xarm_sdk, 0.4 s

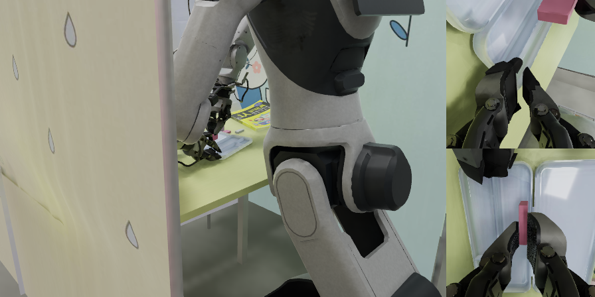R 333 -4 59, -11 36 -93, 97 26 -1, 7. L 271 38 23, -9 -87 -49, -11 -48 87, 0. Camera -629 860 484, 68 -64 -35, -69 -73 0
right.set_servo_cartesian([333.2, -3.7, 59.5, -179.4, -22.1, 104.7])
right.set_gripper_position(52)
left.set_servo_cartesian([270.8, 38.2, 22.5, 119.4, -3.0, -7.6])
left.set_gripper_position(0)

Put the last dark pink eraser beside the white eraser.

right.set_servo_cartesian([368.3, -61.9, 60.2, -179.9, -22.2, 104.9])
right.set_gripper_position(0)
left.set_servo_cartesian([269.7, 39.8, 20.4, 119.9, -2.7, -7.6])
left.set_gripper_position(2)
